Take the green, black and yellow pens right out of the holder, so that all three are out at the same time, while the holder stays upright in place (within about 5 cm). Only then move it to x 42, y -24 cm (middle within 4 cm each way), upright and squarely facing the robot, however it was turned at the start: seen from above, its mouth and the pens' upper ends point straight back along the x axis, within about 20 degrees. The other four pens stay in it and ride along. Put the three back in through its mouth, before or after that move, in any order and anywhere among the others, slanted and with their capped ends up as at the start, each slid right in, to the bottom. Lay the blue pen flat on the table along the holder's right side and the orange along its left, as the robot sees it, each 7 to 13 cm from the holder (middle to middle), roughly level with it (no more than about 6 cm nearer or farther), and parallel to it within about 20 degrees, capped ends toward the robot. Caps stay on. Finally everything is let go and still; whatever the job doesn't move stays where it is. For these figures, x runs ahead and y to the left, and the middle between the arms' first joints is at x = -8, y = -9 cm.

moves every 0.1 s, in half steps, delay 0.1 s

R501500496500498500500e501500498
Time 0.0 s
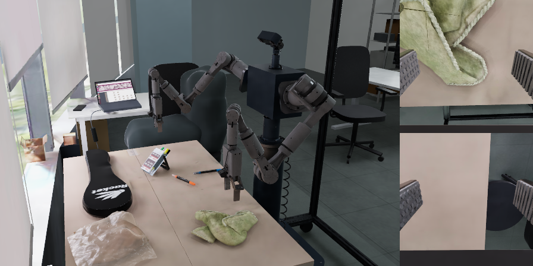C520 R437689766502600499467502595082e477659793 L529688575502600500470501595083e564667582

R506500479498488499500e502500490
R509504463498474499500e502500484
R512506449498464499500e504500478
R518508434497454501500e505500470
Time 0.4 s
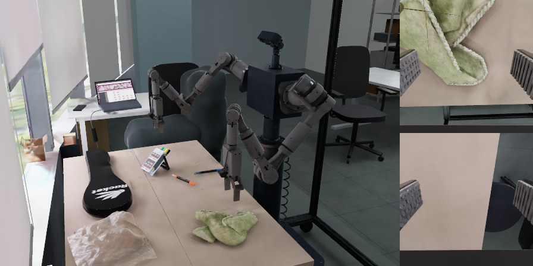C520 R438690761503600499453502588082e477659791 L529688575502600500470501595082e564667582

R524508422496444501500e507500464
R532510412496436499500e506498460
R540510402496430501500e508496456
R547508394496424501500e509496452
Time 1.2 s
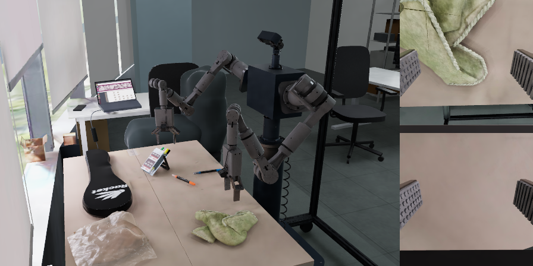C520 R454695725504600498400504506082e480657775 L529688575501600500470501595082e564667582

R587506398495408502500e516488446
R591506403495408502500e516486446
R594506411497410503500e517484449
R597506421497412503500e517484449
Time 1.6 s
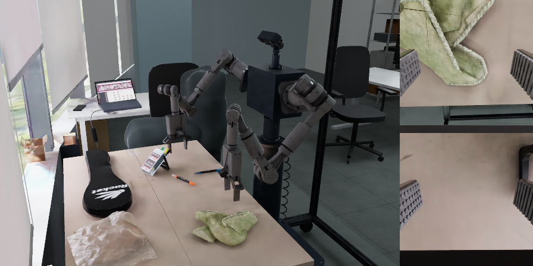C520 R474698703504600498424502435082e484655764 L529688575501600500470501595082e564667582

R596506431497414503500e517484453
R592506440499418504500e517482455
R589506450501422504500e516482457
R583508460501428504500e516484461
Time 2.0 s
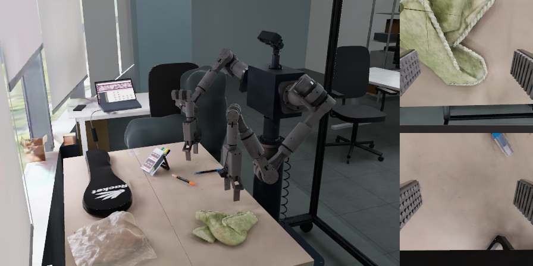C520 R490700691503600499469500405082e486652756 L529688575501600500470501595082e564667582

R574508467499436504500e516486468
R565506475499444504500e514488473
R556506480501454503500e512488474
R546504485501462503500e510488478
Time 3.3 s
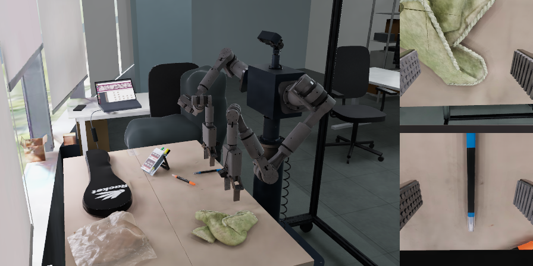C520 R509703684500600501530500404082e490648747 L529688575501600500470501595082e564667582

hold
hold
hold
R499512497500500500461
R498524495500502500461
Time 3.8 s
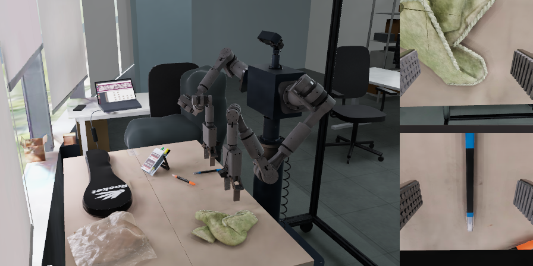C520 R510703683500600500530500405074e490648747 L529688575501600500470501595082e564667582

R498526495500502500470
R497518497500500500490e484488503
R498518499500500500496e480484503
R494520500501500503494
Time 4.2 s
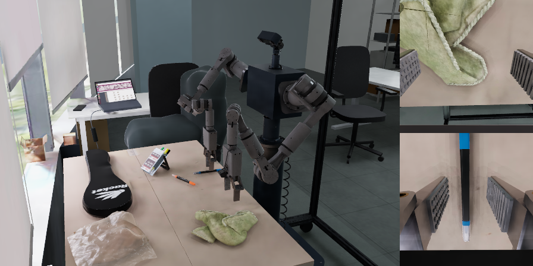C520 R510707682501600500530500405039e490648748 L529688575501600500470501595082e564667582

R496520499502500501494
R500518500
R500516500
R500510500e484486503
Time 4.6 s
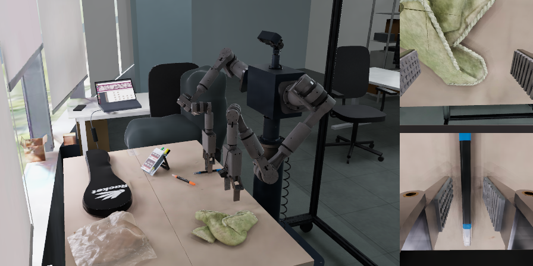C520 R509712682500600501529501404030e488647748 L529688575501600500470501595082e564667582

R500504500500502500478e482484502
R494500500499500502478
R498500499500500500484
hold
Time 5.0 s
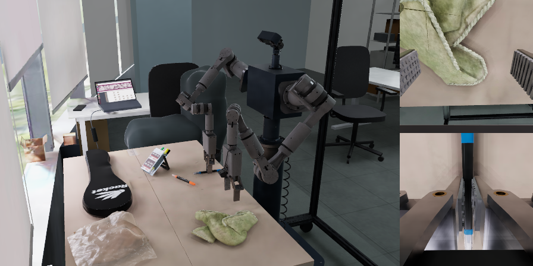C520 R509712681500600500529500404008e487646749 L529688575501600500470501595082e564667582

hold
hold
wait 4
R500488500
R500476500
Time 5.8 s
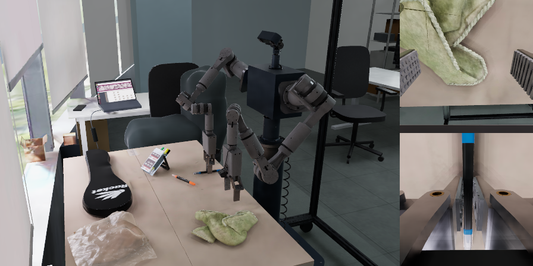C520 R509712682500600501529501404009e487646748 L529688575501600500470501595082e564667582

R500472500
R500472500
R498474499e482474496
R499486497e484478498
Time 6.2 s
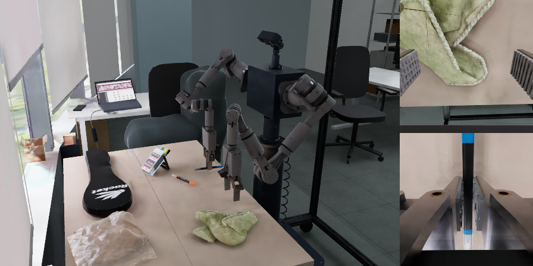C520 R510706682501600501529500404009e486643747 L529688575501600500470501595082e564667582

R496496499
hold
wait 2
R486502508e493504512
R448506526499500497500e475510540
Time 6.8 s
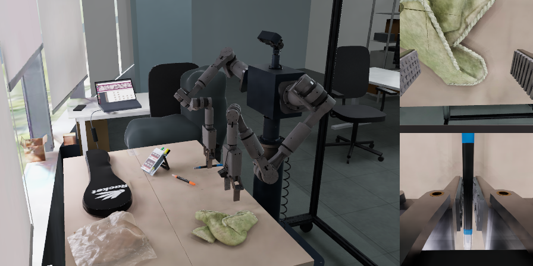C520 R508705682500600500529500404009e482642750 L529688575501600500470501595082e564667582

R400512553500500494500e455516575
R356514586500500494500e444520607
R331514613e441518632
R324510636500500500500e445510644
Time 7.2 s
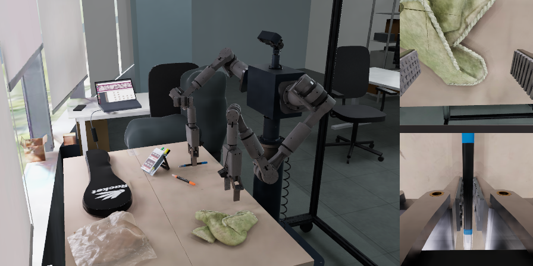C520 R481707698504600499531498405009e474644768 L529688575501600500470501595082e564667582

R333502648499498502500e455500645
R353494644500498506500e467494631
R388490621502500507500e479490603
R433492578502500505500e488490562
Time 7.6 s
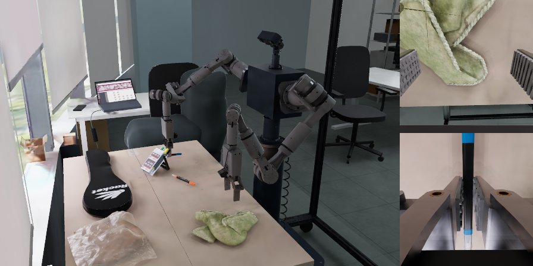C520 R453707723501600499534499406009e466644791 L529688575501600500470501595082e564667582

R474498531e495496524
R495500507
hold
hold
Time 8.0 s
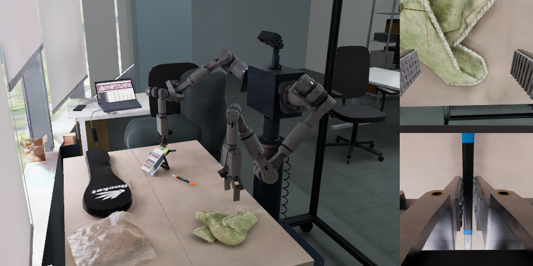C520 R447706730500600500534501406009e465644798 L529688575501600500470501595082e564667582

hold
R500512500
R500524500
R502518501
R502518501
R500524500
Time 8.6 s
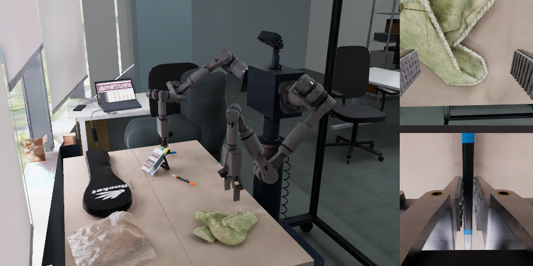C520 R448709730500600500534500406009e466645798 L529688575501600500470501595082e564667582

R502516501
R502504501500500500514
R500500500500500500514
R500502500500500500512
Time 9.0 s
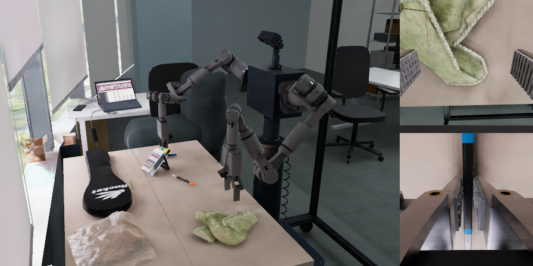C520 R448712730500600500534500406018e467646798 L529688575501600500470501595082e564667582

hold
hold
hold
hold
R503488503500500500522
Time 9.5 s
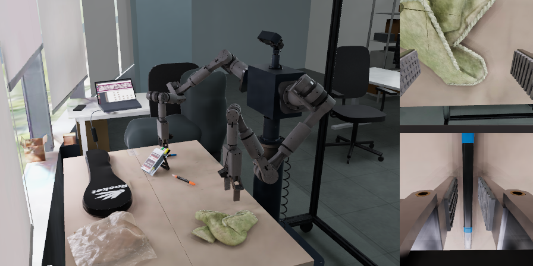C520 R448712730500600500534500406021e467646798 L529688575501600500470501595082e564667582

R507476505500500500522
R507474505500500500517
R504474506
R504472506
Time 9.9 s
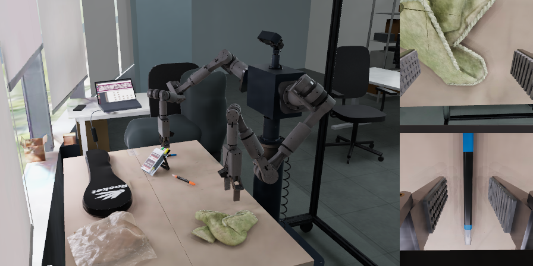C520 R449708731500600500534500406041e466645799 L529688575501600500470501595082e564667582

R505478504
R506480507500500500521
R507478509500500500521
R507474509500500500516
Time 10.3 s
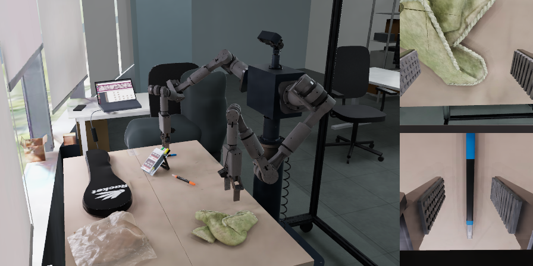C520 R451703732500600500534500406052e465643799 L529688575501600500470501595082e564667582

R510474508
R510476508
R508478507
R507478509500500500521
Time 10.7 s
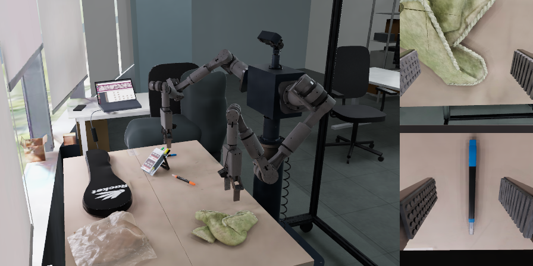C520 R453698734500600500534500406060e464642800 L529688575501600500470501595082e564667582

R509476510500500500521
R510476508499500502516
R510476508499500502505
R509476510
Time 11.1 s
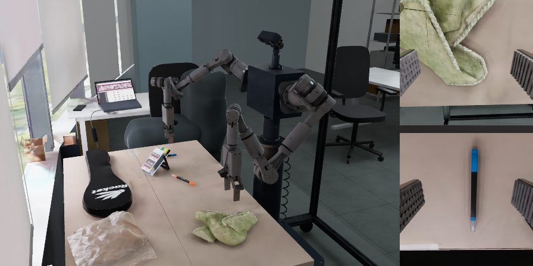C520 R455692736500600500534500406079e463640801 L529688575501600500470501595082e564667582

R505478508
R503488503
hold
hold
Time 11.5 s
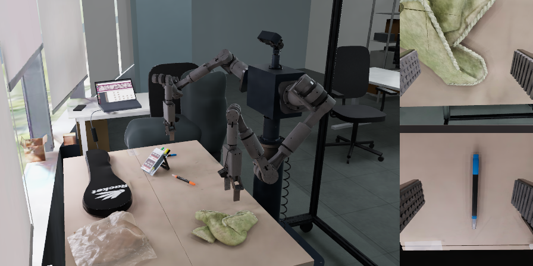C520 R456690737500600500534500406079e463639802 L529688575501600500470501595082e564667582

hold
R505504491495500496500e504506501
R522512470485504484500e516526504
R538518442471512470500e531550507
R546514421455520460500e547572511
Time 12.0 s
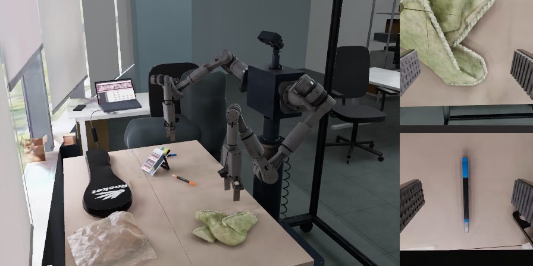C520 R460691731511599488529485405079e467645803 L529688575501600500470501595082e564667582

R538504414446528455500e564584517
R515490418441536453500e575588521
R484476434436546453500e585586525
R452470463439552456500e590580527
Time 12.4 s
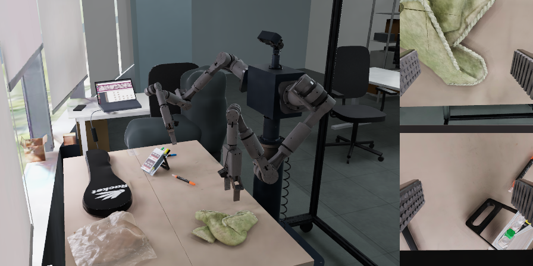C520 R463688713531575442494440420079e480661806 L529688575501600500470501595082e564667582

R429474495447554464500e588568526
R418480521455552471500e580554525
R427490535467542479500e563538519
R455498530483526489500e540522513
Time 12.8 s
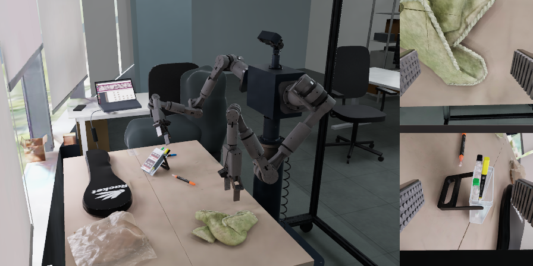C520 R447683715517544412455424453079e495672811 L529688575501600500470501595082e564667582

R484500513493510495500e515508506
hold
hold
hold
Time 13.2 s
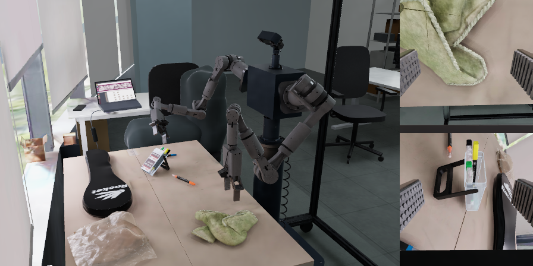C520 R446683717514542410452423457079e499674812 L529688575501600500470501595082e564667582

hold
L496502501e500500500
L486504503499502504500e501502503
L472508507497506508500e504504506
L457514512494508511500e506506507
L443518515491510514500e507508509
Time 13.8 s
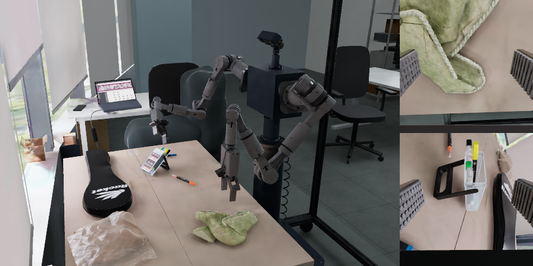C520 R445683717513542410452423457079e499674812 L524689575496600498472501596082e565667583

L434520518490514516500e509508512
L423522523489516517500e508510514
L414522530488520521500e511510517
L408520536485524524500e513512517
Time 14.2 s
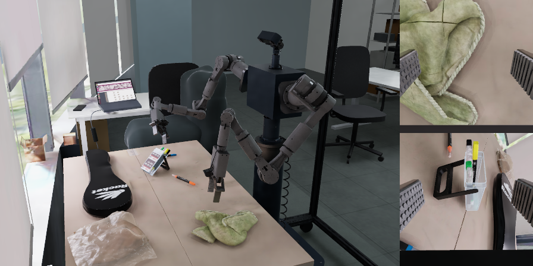C520 R445683717513542410452423457079e499674812 L505694581480597490484506599082e567670586

L403516543482526525500e512512519
L402514553481530527500e514512520
L399510565481534529500e515514523
L403504579481536529500e514514524
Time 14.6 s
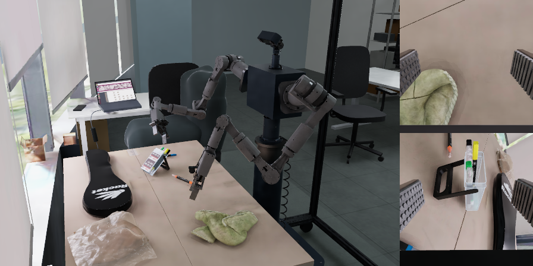C520 R445683717514542410452423457079e499674812 L483696591457589484503519598082e569672590

L406498593478540530500e514512524
L412492606478542532500e517512523
L424488621479544533500e516512525
L437484637480546531500e516512525
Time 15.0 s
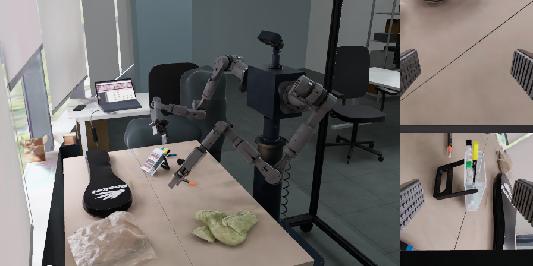C520 R445683717513542410452423457079e499674812 L465694610435575488523535591082e572675594

L453482647480546531500e516512525
L464478655482548532500e516510525
L482478660483546530500e516510525
L498478657483544528500e514508524
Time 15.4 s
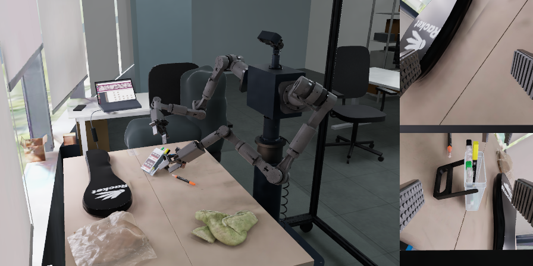C520 R445683717513542410452423457079e499674812 L454688646416553507542558570082e576677600

L512478653486542527500e514508520
L522480642489538524500e515508518
L530484628490536522500e513506517
L532486610491530518500e512506515
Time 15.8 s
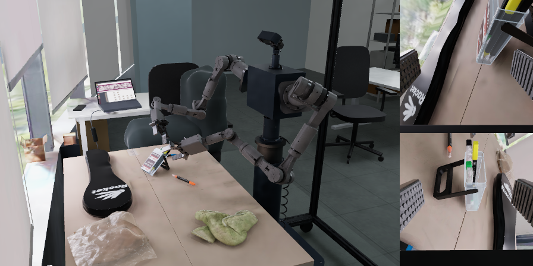C520 R445683717513542410452423457079e499674812 L458682676412538529548572551082e578679604

L530490586495524513500e509504512
L523492564497518509500e505502508
L513496535498508506500e502502505
L506498513e501500503
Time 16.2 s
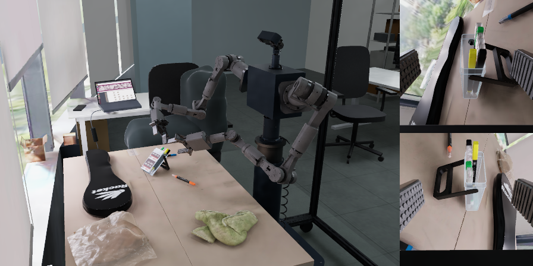C520 R445683717513542410452423457079e499674812 L462681690414532539548577542082e580679606

hold
hold
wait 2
R517502470498496499500e504504482
R552504417493490495500e512512449
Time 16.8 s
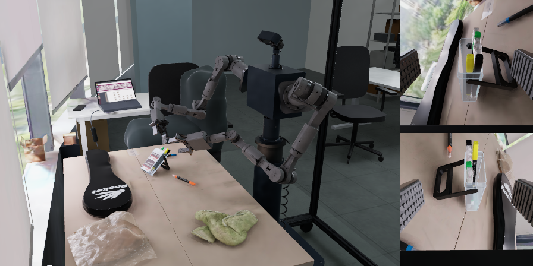C520 R447683715514541410452423457079e499675810 L463681690414532539548577542082e580679606

R562500406492488493500e516512440
R535496451495492496500e506506466
R506496489
hold
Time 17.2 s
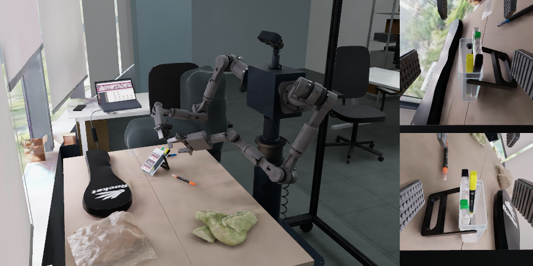C520 R455683702521537409452423458079e501676803 L463681690414532539548577542082e580679606

hold
hold
R499504497500502500460 L490508505500502500464
R498506493500502500460 L482514508500502500464
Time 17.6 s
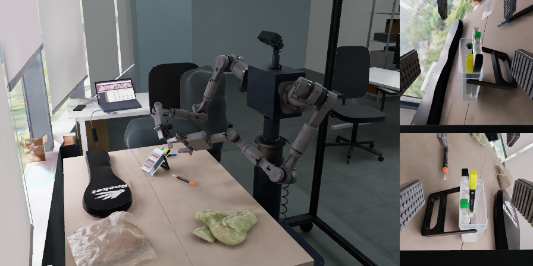C520 R454684702520537409452423458071e501676803 L462682691414532539548577542075e579679606

R498504493500500500462 L485512507500500500471e468486482
R498504495500500500473 L484512509500500500483e463482478
R498506495500502500493 L479514510
R499506496 L484512509
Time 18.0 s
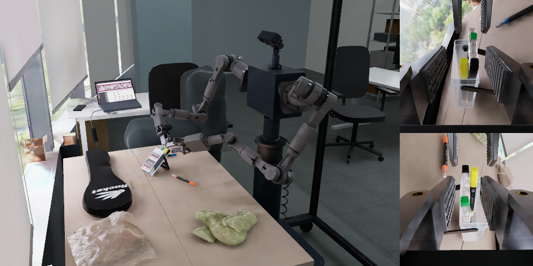C520 R454685701519537409452423458025e501676802 L458685693414532540548577542039e574677604

R498506495 L491508501e478488484
R494506493 L493506495e475484474
R496506494 L492504493
R497504497 L494502498
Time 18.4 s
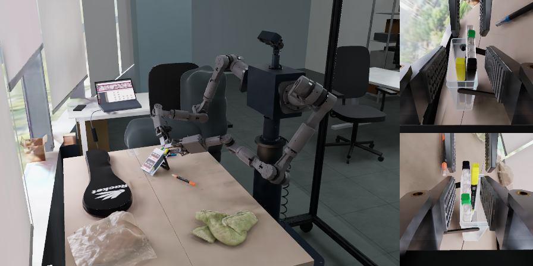C520 R453686700519537409452423458025e501677802 L457686693414532540548577542039e571675602

hold
Le491494490
R500500500500500500483 L500498500500502500475e491494490
R500500500500500500483 L500498500497502501475
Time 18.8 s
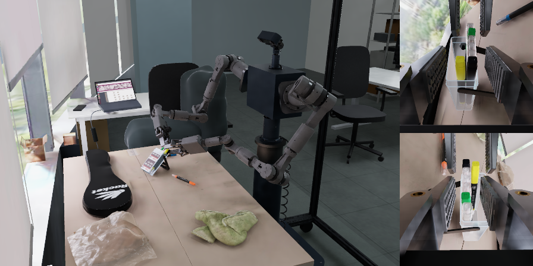C520 R453686700519537409452423458021e501676801 L457687693414532540549577542034e570674601

R500500500500500500491 L500500500500500500485
L500500500500500500493
L500500500500500500493
L500500500500500500493
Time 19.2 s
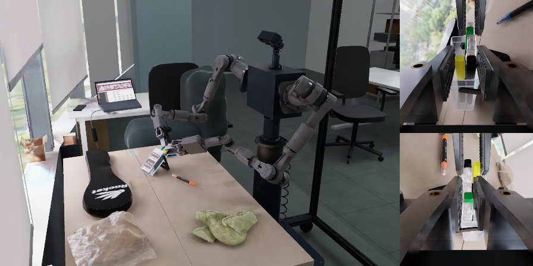C520 R453686700519537409452423458011e501676801 L456686693414532540548577541021e570674601

R499492497501500498500 L502498501
R497484497503500497500 L504496501
R497488497 L502496501e484488486
R495490496501500498500 L501496503e478486484
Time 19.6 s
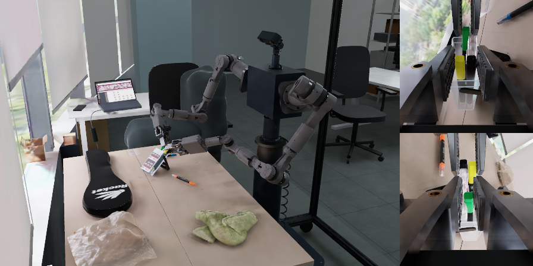C520 R452685699519538409450424458011e500676801 L457686693414532540548577542021e569674600

R495488496501500496500 L500496500
R496492499
R499496502 L496498505
R503496503 L495498509e478486496
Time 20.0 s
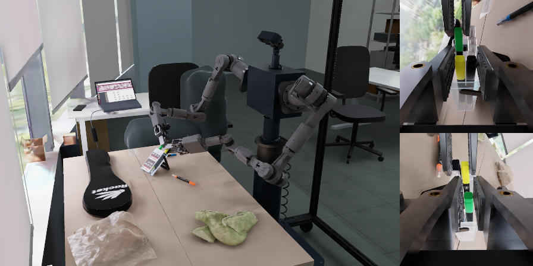C520 R451683699520538410449425457011e498675800 L457685693414532540548577541021e566672599

R501496503 L495498507e476484491
R502496505 L497498508
R502496505 L497496508
R502496505 L497496508
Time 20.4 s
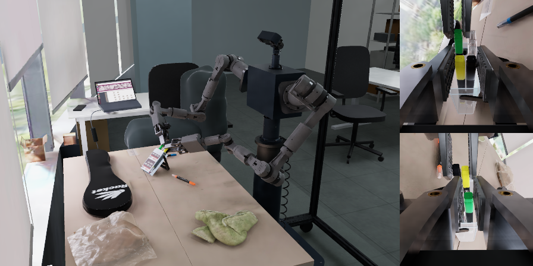C520 R452682699520538410449425457011e498675801 L456685694414532540548577542021e564670598

R503498503 L498498506
R501498503 L501496503e483486489
R501498503 L506496502e480484484
R503498503 L506494502
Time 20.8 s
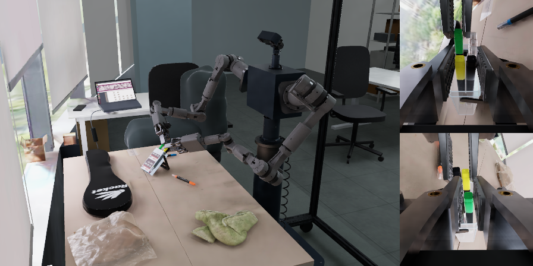C520 R452681700520538410449425457011e498675801 L456685695414532540548577542021e562669598

R504498501 L504496501
L502496501
R501498503 L504498501
L504496501e486488491
